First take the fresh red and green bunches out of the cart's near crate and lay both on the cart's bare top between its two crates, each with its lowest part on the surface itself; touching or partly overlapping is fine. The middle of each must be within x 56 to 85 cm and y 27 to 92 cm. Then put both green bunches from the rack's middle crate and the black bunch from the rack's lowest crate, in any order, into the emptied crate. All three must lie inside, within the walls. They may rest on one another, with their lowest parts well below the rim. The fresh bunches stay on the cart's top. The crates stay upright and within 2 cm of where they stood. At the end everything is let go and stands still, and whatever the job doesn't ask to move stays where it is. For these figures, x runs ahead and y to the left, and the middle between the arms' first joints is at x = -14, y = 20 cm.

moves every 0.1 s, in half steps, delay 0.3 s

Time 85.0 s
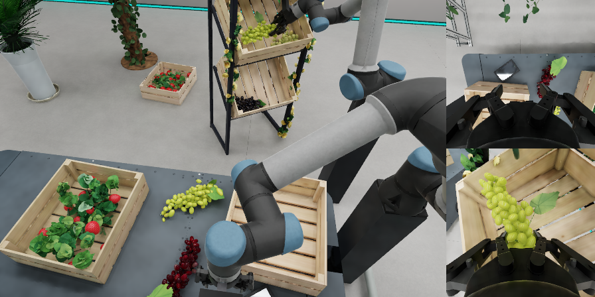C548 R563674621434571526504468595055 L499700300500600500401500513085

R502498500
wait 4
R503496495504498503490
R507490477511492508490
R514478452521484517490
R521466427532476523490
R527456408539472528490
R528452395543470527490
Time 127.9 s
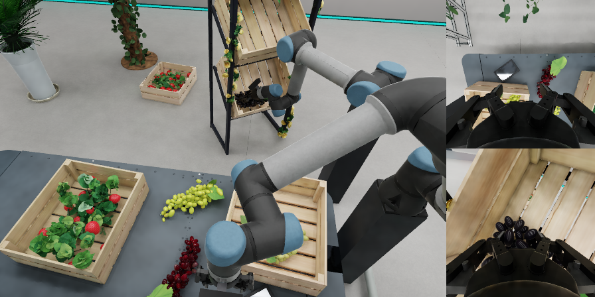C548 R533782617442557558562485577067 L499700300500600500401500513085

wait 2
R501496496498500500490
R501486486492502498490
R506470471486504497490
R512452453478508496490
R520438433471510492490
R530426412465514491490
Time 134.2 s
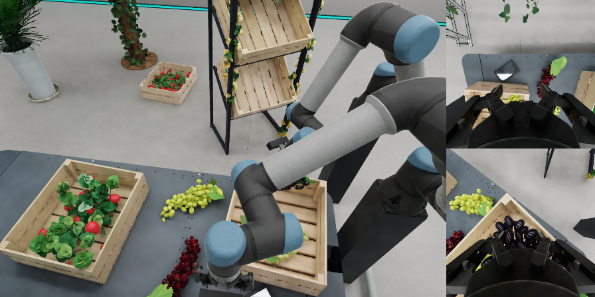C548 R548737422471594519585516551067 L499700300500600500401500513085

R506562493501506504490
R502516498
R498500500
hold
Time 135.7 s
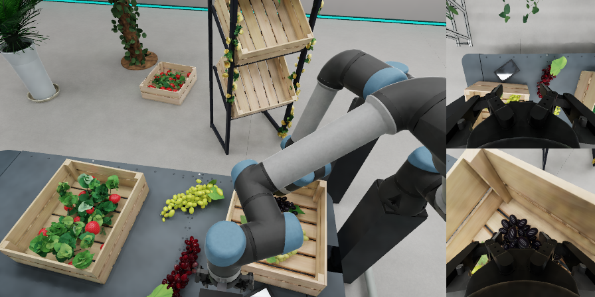C548 R547771417466590527588520542085 L499700300500600500401500513085

R510466492
R510464492
R508472491
R505484495
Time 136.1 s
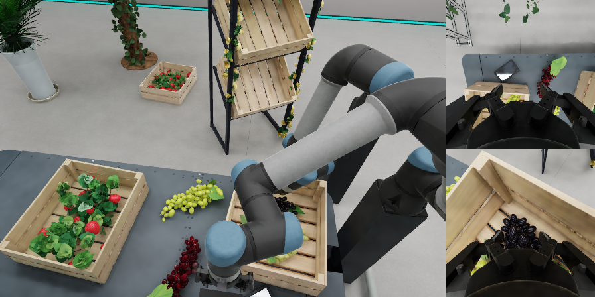C548 R548766416466590527588520542085 L499700300500600500401500513085

R500494498
R500496500
hold
R500496500
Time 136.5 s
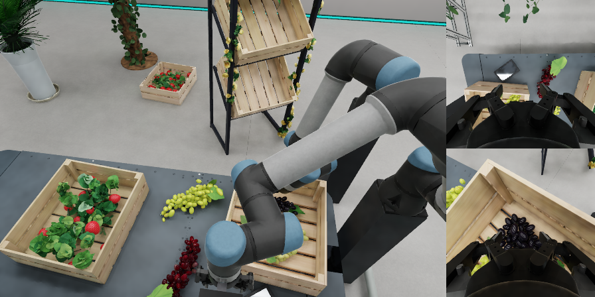C548 R549762415466590527588520542085 L499700300500600500401500513085

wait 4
R501478486498498500500
R502424451492496498500
R512352413485492495500
R529296388479490494500
R550274388477490493500
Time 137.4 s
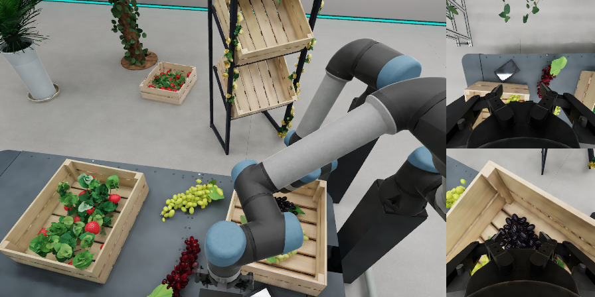C548 R549761414466590527588520542085 L499700300500600500401500513085

R560296406479492494500
R549358439485494495500
R526434473493496496500
R506482491
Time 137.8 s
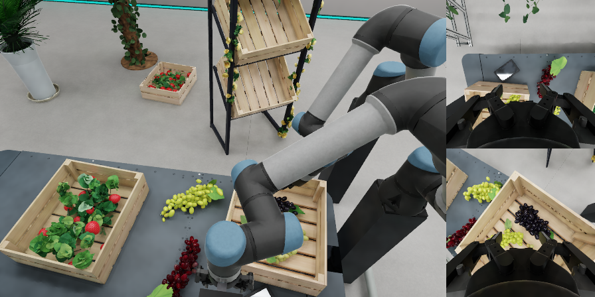C548 R555725395469594513586522545085 L499700300500600500401500513085

hold
hold
hold
hold
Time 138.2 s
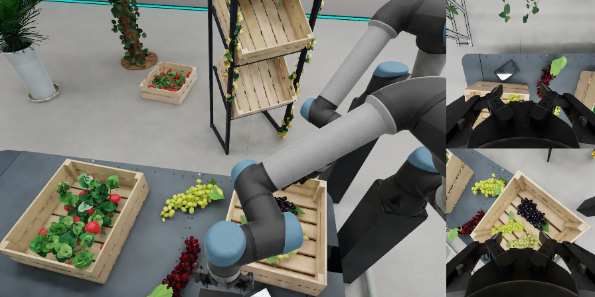C548 R560712390471595508586523546085 L499700300500600500401500513085

hold
hold
hold
hold
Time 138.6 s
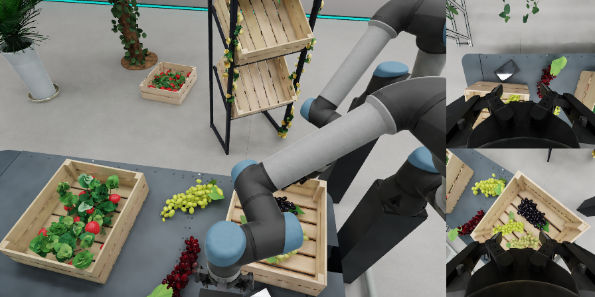C548 R560712390471595508586523546085 L499700300500600500401500513085

hold
hold
hold
hold
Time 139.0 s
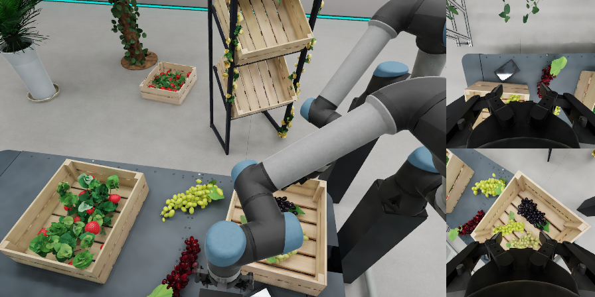C548 R560712390471595508586523546085 L499700300500600500401500513085

hold
hold
hold
hold
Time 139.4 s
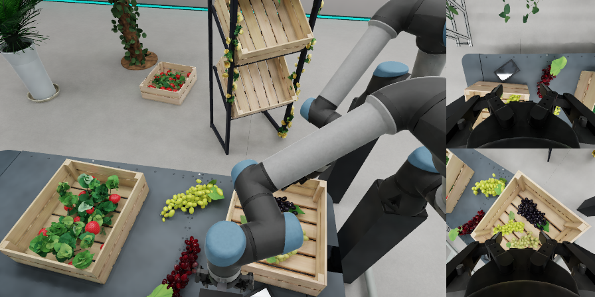C548 R560712390471595508586523546085 L499700300500600500401500513085

done
